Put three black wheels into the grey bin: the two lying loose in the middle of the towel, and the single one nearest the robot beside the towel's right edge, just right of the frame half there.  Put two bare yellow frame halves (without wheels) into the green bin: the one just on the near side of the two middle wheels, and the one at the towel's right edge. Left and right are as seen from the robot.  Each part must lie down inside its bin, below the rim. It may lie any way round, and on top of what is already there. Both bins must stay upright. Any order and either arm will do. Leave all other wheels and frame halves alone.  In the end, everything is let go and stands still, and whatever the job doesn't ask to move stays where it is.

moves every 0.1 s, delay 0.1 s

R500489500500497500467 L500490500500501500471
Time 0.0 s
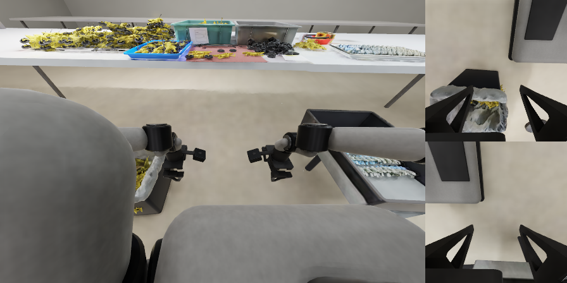C545 R561614319499600500500500600089e616524265 L469615322500600499501499400089e415525268

R501477503501493500467 L500480500500502500471
R502459506501489499480 L498464503500503500483
R504448510502486498500 L496455505501504500500
R504440515503484499500e493459477 L494452508501504500500e506463481
R504441515503484499500e491462477 L493456507500504500500e507466481
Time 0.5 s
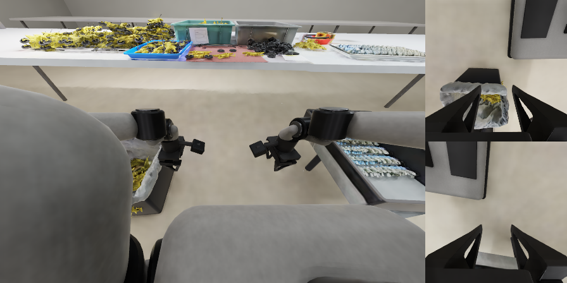C545 R559599319498600497482502598055e615516261 L468602322500600499496499400059e415518264

R505441516503486498500 L489458511501504501500
R502440518503485499500 L489460511501504501500
R502444516501485499500 L486462512501503501500
R503444517501485499500 L486463512501503500500
R501444516501485499500 L486464512500503500500
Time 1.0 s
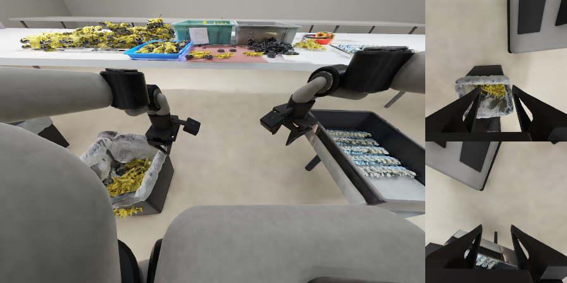C545 R560569327499600499452501588055e612504254 L464580327500600500486500401059e417506256

R500444517501485499500e492487504 L486464512500503500500e506486490
R497444516501484500500e490487509 L486463512500504500500e507486491
R497442517501484500500 L487460513501504501500
R496442517501484500500 L491459512500505500500
R496445515501484499500 L491457512500504500500
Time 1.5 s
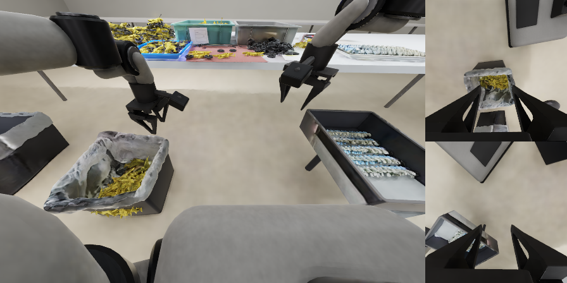C545 R560545334499600499432500573055e607498257 L458564333500600500480500402059e419501251

R496444513501483499500 L490455510500504500500
R494434514504483499500 L492453509500504499500
R490424514506485498500e397445497 L493448509501503499500
R489427512510489497500e399451501 L494446508500502500500
R492439510507492495500e426460503 L498465504
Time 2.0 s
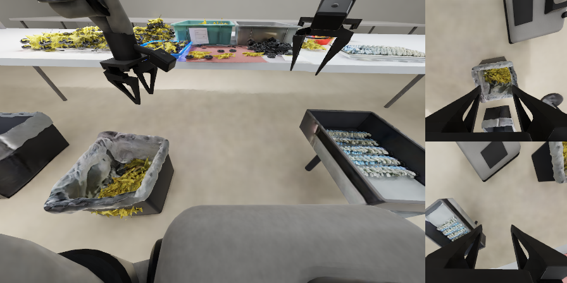C546 R559526341495600493416500555055e584481262 L452542337500600500476500403059e420497251

R492432510512495495500e450462499 L499461503
R489445506505496496500 L501476501
R491455502503498499500 L499461503
R501473502498500499500 L499471502
R500480501496499500500 L499481501
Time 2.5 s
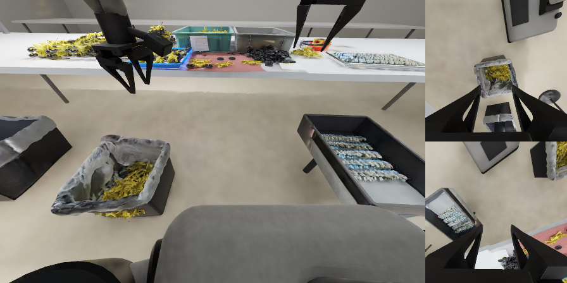C546 R557514345499600503413498550055e566476264 L451535339500600500476500403059e423495251

R499468501499499500500 L499473500
R499471501498499499500 L500477500
R498459500502500500500 L499462501
R499466500499499499500e503466500 L499471501
R499457500502500500500 L499461501
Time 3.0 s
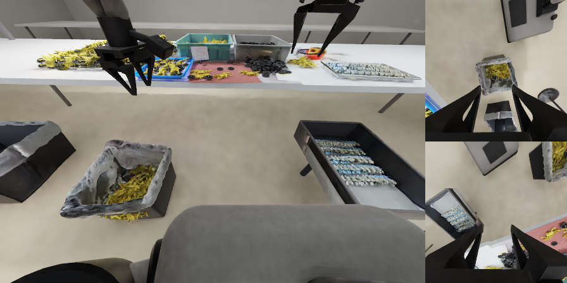C545 R558518344499600501414499550055e566478264 L453539339500600500474500403059e423496252

R501466500498500500500 L499471501e503463498
R503460499501501500500 L499461501e505461498
R500467500498499499500 L501471501
R498459499502500500500 L502456502
R500466500497499499500 L501470501
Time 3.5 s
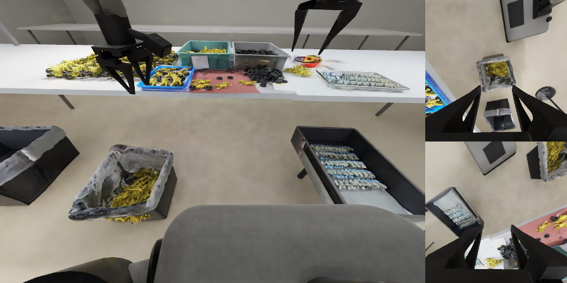C546 R558517344499600501413499550055e566478263 L451538338500600499475499403059e424495251

R499457500502500500500 L501460500
R500467500500500499500 L500470501
R500477500497499500500 L500482500e502465497
R499467500499500500500 L500471500e504463497
R499471500498499500500 L501472501
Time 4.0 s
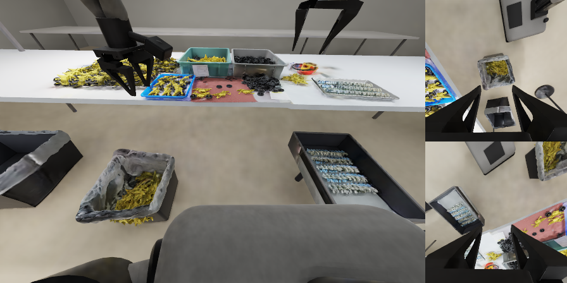C546 R556518343499600501413499550055e565478262 L450541336500600498475498403059e423495248

R498460500502500499500 L501453503
R499467500499500499500e504467500 L501469502
R499479500 L501481501
R500489499 L500492501
R504496499
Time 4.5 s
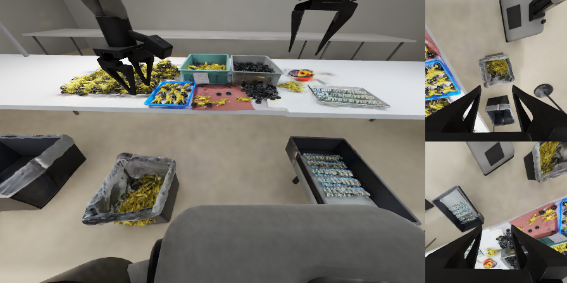C545 R556518345499600501412499548055e567478265 L451539338500600500476500403059e426494250

R503497500
R502497500 L500502501
R502498500
R502498500
R501497500
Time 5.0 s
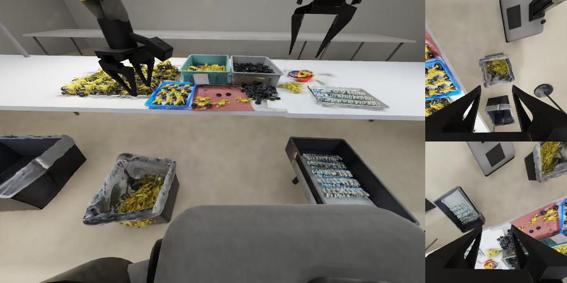C545 R557520345500600500413500549055e567479265 L451541339500600500476500403059e426494250

R501498500
R500498500
hold
B505500500
B510499500
B515499500
B518498500
B519498500
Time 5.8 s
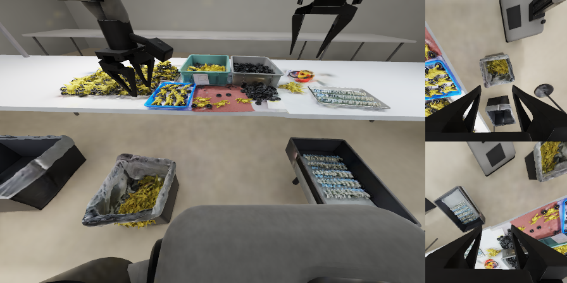C545 R556518347500600500413500549055e566477267 L450539341500600500475500403059e424493253

B519497500
B519497500
B519497500
B519497500
B519497500
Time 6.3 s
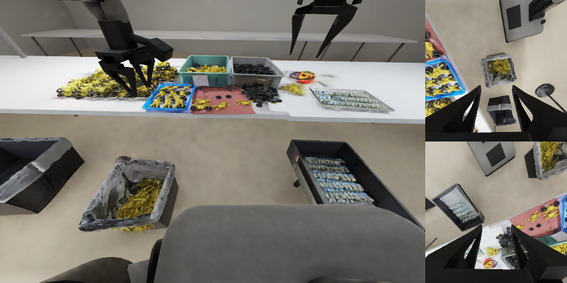C546 R554518345500600500413500549055e564477265 L449539339500600500476500403059e423493250

B519497500
B519497500
B519497500
B519497500
B519497500
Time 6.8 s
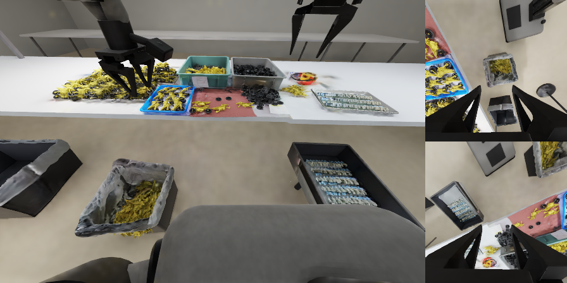C546 R557520345500600500413500549055e568479265 L452541339500600500476500403059e426495251

B519497500
B519497500
B519497500
B519497500
B519497500
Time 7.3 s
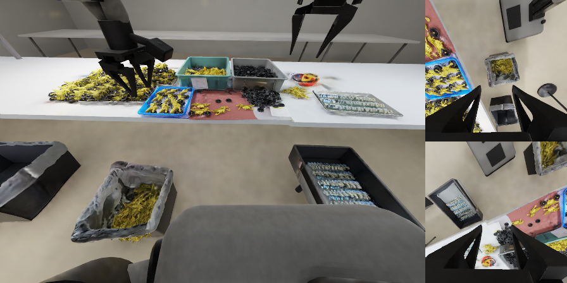C546 R557520346500600500413500549055e567479266 L452541340500600500475500403059e426494251

B519497500
B519497500
B519497500
B519497500
B519497500
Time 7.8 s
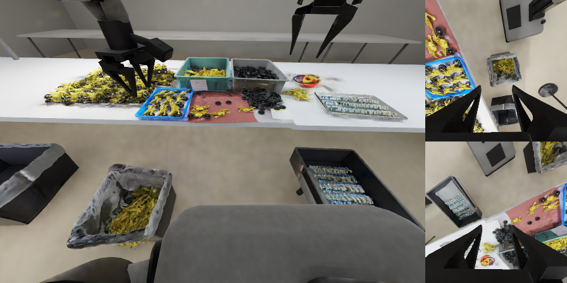C546 R557518343500600500413500550055e567477263 L452539338500600500475500403059e426492249

B519497500
B519497500
B519496500
B519496500
B519497500
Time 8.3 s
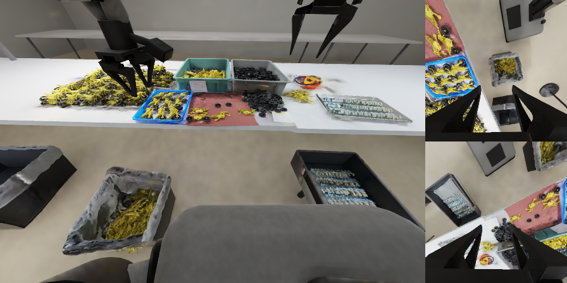C546 R555521344500600500413500549055e566480264 L450542337500600500476500403059e425495249

B519497500
B519497500
B519497500
B519497500
B519497500
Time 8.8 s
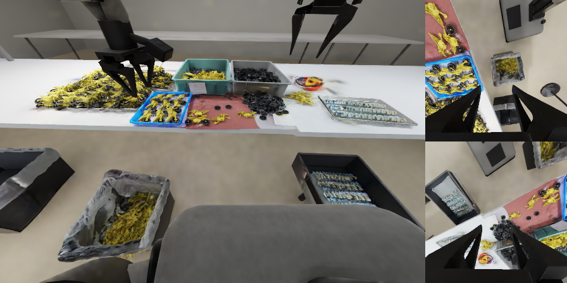C546 R555523342500600500413500550055e564482261 L449544336500600500475500403059e423498248

B519497500
B519497500
B519497500
B519497500
B519497500
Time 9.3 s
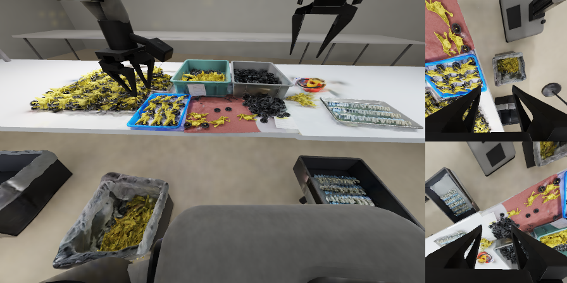C546 R554519346500600500413500549055e564478266 L449540339500600500476500403059e423493251

B519497500
B519497500
B519497500
B519497500
B519497500
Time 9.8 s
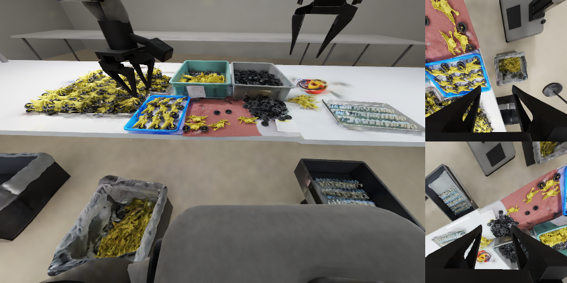C547 R556521344500600500413500549055e566480264 L450542338500600500475500403059e424495249

B519497500
B519497500
B519497500
B519497500
B519497500
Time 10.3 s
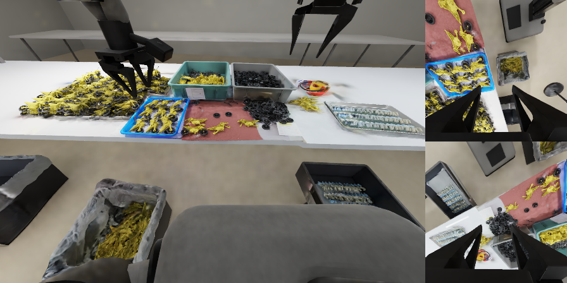C546 R557519346500600500413500549056e567478266 L451540339500600500476500403059e426494250

B519497500
B519496500
B519496500
B519497500
B520497500
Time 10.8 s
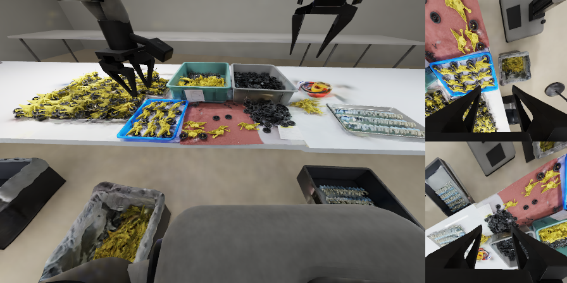C546 R557520344500600500413500549056e567479264 L451541338500600500475500403059e425495250

B520497500
B520497500
B519497500
B519497500
B519497500
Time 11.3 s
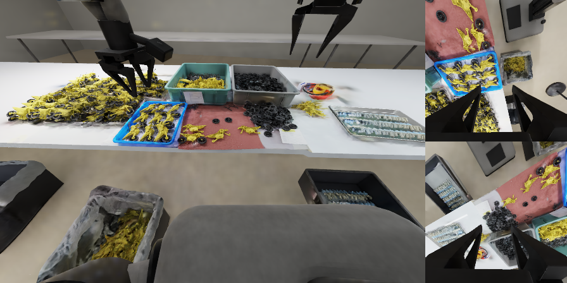C546 R558519349500600500413500550056e567478268 L452540343500600500474500403059e426494255

B519497500
B519497500
B519497500
B519497500
B519497500
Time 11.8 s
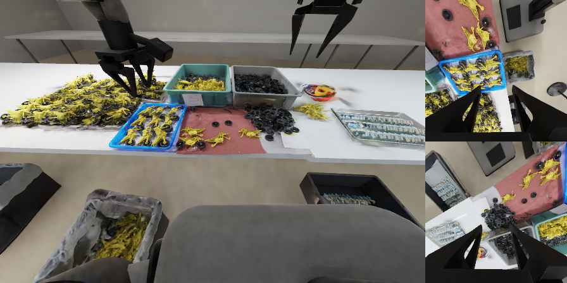C546 R556519345500600500413500549056e566478265 L451540339500600500476500403059e425494250

B519497500
B519497500
B519497500
B519497500
B519497500
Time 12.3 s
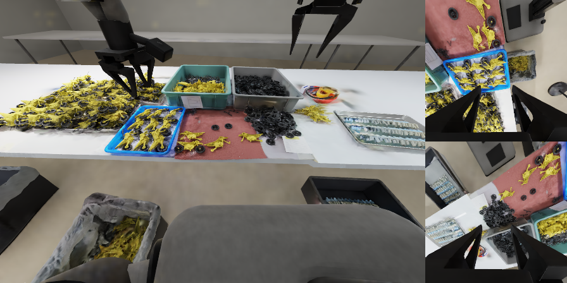C546 R557519343500600500413500549056e567478263 L451540337500600500476500403059e426494249

B519497500
B519497500
B519497500
B519496500
B519496500
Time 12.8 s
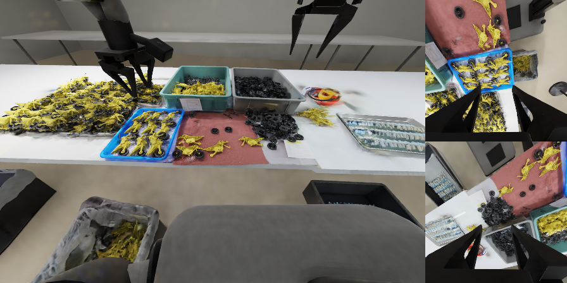C546 R556522346500600500412500548056e567480266 L450543338500600500477500403059e426496249

B519497500
B519497500
B519497500
B519497500
B519497500
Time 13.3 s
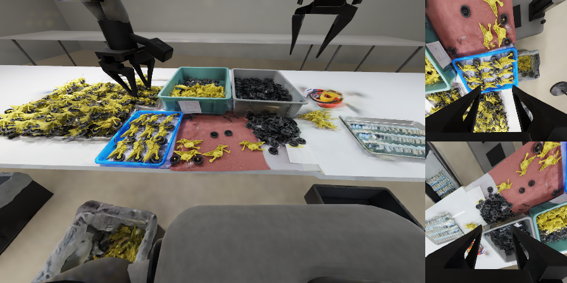C547 R557518347500600500413500549056e568477267 L452539340500600500476500403059e426493251

B519497500
B519497500
B519497500
B519497500
B519497500
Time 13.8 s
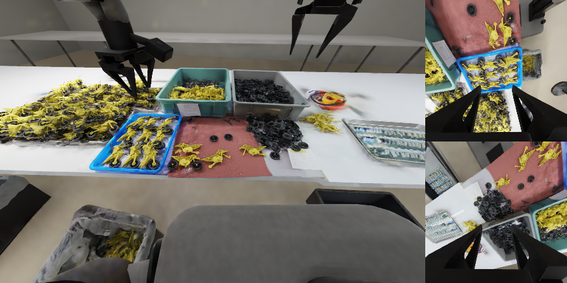C546 R557524346500600500413500549056e567483266 L451545339500600500476500403059e426498251

B519497500
B519497500
B519497500
B519497500
B519497500
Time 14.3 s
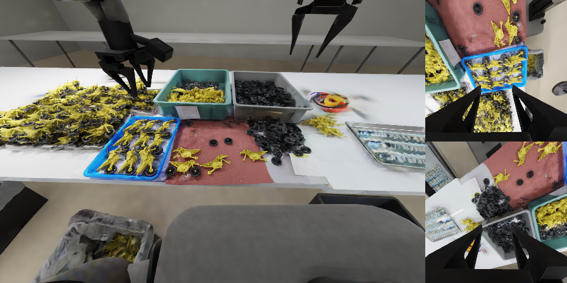C545 R555521344500600500413500549056e565480264 L450542338500600500475500403059e424496250

B519497500
B519497500
B519497500
B519497500
B519497500
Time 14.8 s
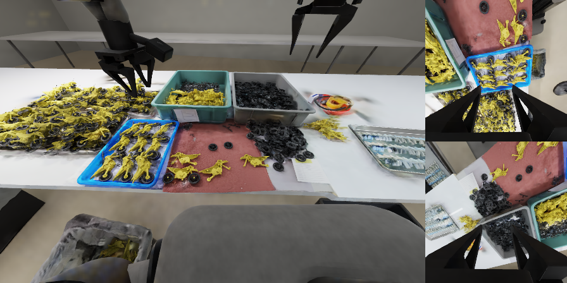C546 R558520343500600500414500550056e567479262 L452541338500600500474500403059e426495250

B519497500
B519497500
B514497500
B510497500
B505498500
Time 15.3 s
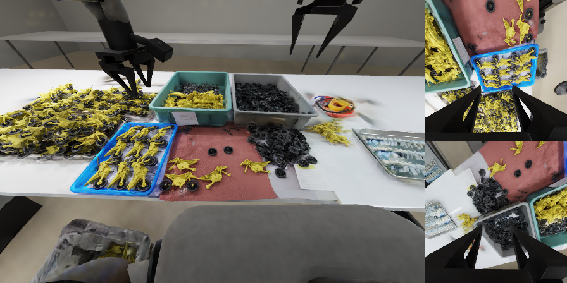C546 R553518341500600500413500549056e563477261 L448540336500600500475500403059e422493247

hold
hold
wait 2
R495508498
R489516497500502500500
R485524495499503500500
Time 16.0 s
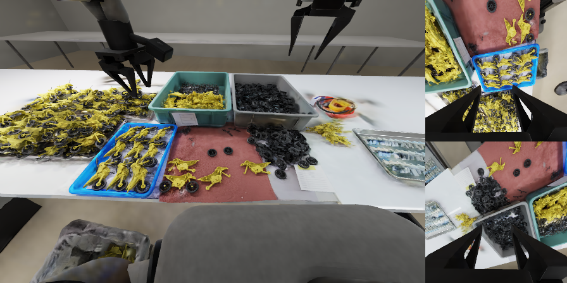C546 R554525346499600499414499551056e565480266 L450543341500600500475500403059e424496253

R480525495500503499500e501495491
R480526494500503499500e504496491
R481526494500503501500
R488526495501504500500
R485526495501504499500
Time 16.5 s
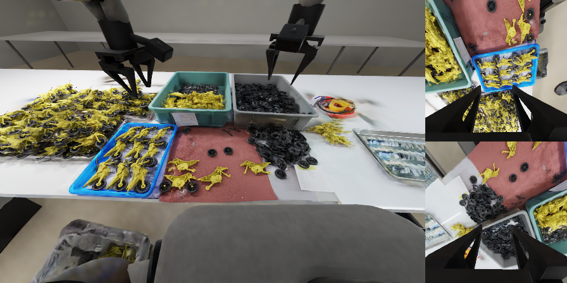C546 R545537344499600499417499555056e564479263 L450543341500600500475500403059e424496253

R480527494500503499500e506499498
R481527495500503499500e511500501
R482526495500503501500
R488530495499505500500
R483529495500504500500e505501506
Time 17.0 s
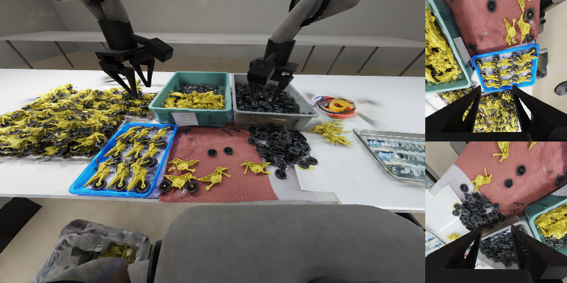C546 R536551341499600499420500561056e564478262 L450543341500600500475500403059e424496253

R481529494500502499500e507502508
R481528494500503501500
R487529495499504500500
R483529495500503500500
R479531493499503500500e499504515
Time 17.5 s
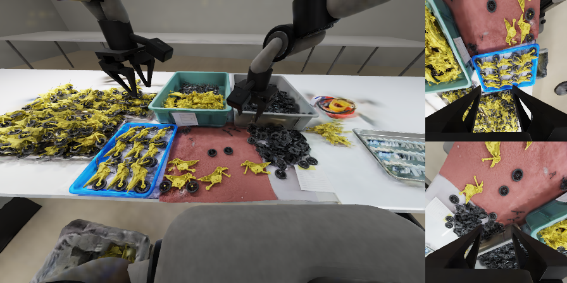C546 R526566339499600500424499565056e563479266 L450543341500600500475500403059e424496253

R481531493499504500500e502506517
R481530494499503501500
R487529495500503500500
R487526495
R490521494499502500500
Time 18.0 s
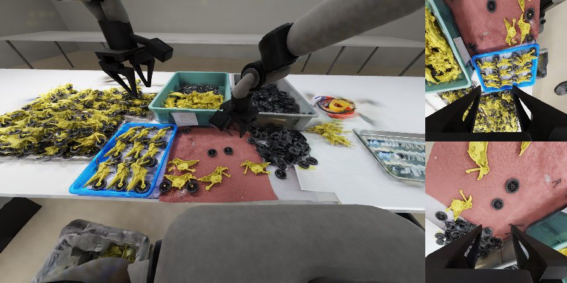C546 R518579336499600500428499569056e561482272 L450543341500600500475500403059e424496253

R495517497e503506513
R498515498e506507513
R498514498
R500509501
R500508500
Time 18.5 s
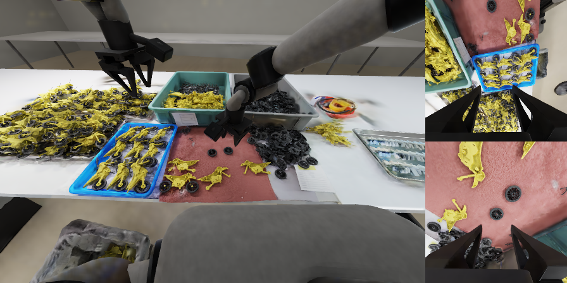C546 R515586335499600499429500571056e561484278 L450543341500600500475500403059e424496253

R501507500
R501507500
R501506500e505504506
R502507500e506504507
R500506498
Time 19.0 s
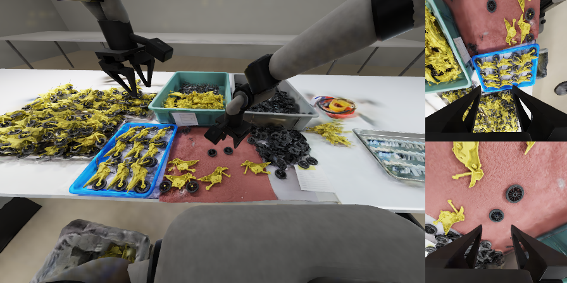C546 R515590335500600499429500570056e561486280 L450543341500600500475500403059e424496253

R502503501
hold
hold
hold
hold
hold
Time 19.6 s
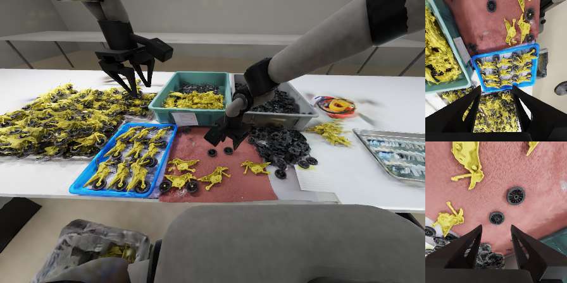C546 R515591335499600499429500570056e562487281 L450543341500600500475500403059e424496253

hold
R501509501
R502519503
R503520500
R500515499
R499508500
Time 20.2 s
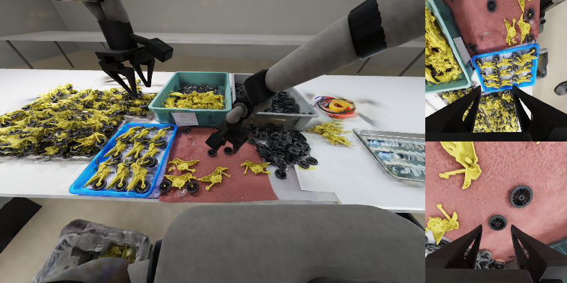C546 R516598335499600499429500571056e562489284 L450543341500600500475500403059e424496253

R500505501e505505506
R501504500e507505506 Le506494497
R499503499 Le507493497
R501502498 L502495502
R501501498 L503493502
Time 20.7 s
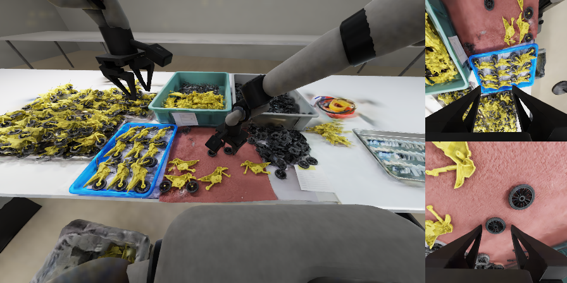C546 R516600336499600500429499570056e563491286 L449543341500600499475499403059e425495253

R500501498499500499464
R500501498499499499464
R501500499499500500477
R501500499499500500485
R501500499500500500485
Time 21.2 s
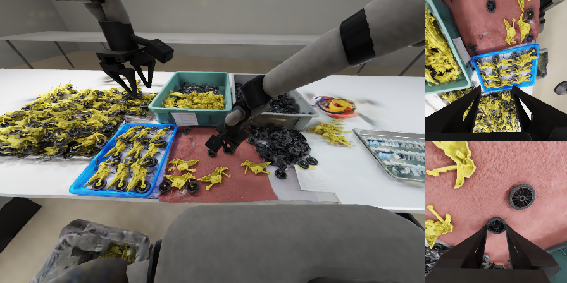C546 R516600336499600500429500571036e563491286 L450543341500600500475500403059e425495252

R500500499500500500485
R501486499
R501472500
R506463505500501500490 L509504497500499499500
R509459513502503501490 L518509494
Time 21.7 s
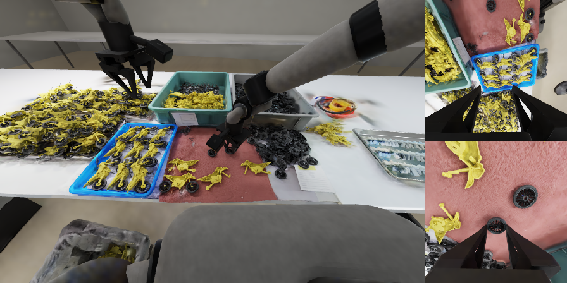C546 R517594335500600498429502570036e564489284 L450543341501600500476500403059e425495252

R508473510502503501490 L516507493500500499500
R509476512503503502490 L521508492500500498500
R513475514502504502490 L526512491500497497500
R518470518503505501490 L532517487499498497500e507494499
R519468520504506501490 L531516487499498498500e508493501
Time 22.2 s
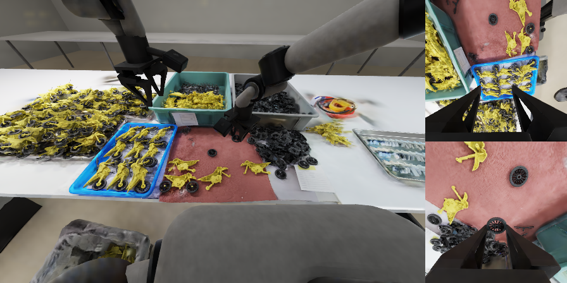C546 R524585340500600500433500574036e568486278 L460549338505600500479501402059e426494252

R517469517503505501490e515498490 L533512488500498498500
R517469518503505502490e515499492 L535512489500499498500
R520472521503505501490 L532515488499499498500
R524477520502506500490 L532517487499498498500
R521479521503505501490 L533515488499498497500
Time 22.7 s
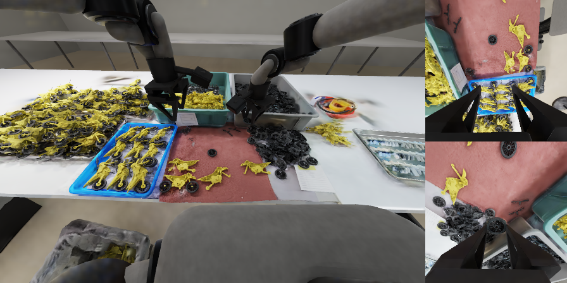C546 R535572350500600504441497580036e574486275 L477557332510600500484502401059e429492255

R520479522503505501490 L533516488499499497500
R522483524503506501490 L533516488499499498500
R522485525503506501490 L534516487499499498500
R522490525504507501490 L534515487498499498500
R521492526504508501490 L534514488499499497500
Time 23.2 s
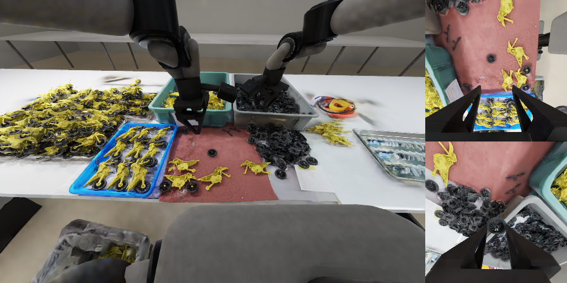C546 R547566362500600508450493586036e576488277 L493565327514599500489501401059e432492262

R520495527504509501490 L535513489499499497500
R520497529505509501490 L535514488499499498500
R518502528504508501490e505511514 L536513489499499498500
R516504528504508501490e504512516 L536514487499500498500e510508531
R518506527504509501490 L535513488498500497500e511511532
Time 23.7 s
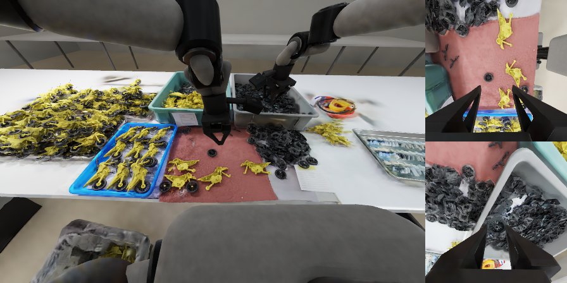C546 R557567375500599514463486592036e577493283 L509571323518598501493503400059e438493273

R520506528504509501490 L535514487498499497500
R516505529504507501490 L535513488499499498500
R515504529504507501490 L536512489499499498500
R514505525503507501490 L535512491499499497500
R512504523503506501490 L534512491499499497500
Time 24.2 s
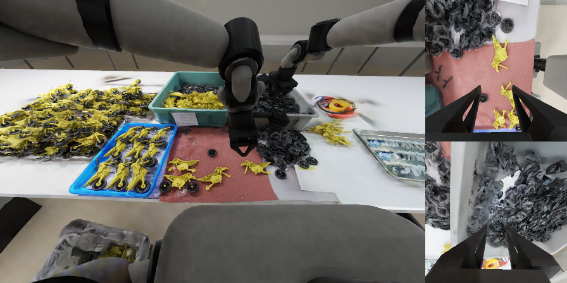C546 R569572388502598519477482596036e577500290 L526578318522597500496501400059e446498287

R507501518503504500490 L531513491499499497500
R503499513503503500490 L527512493499499498500
R500496510502502501490 L521510494499499498500
R499494507 L513512495
R499494503 L506514496
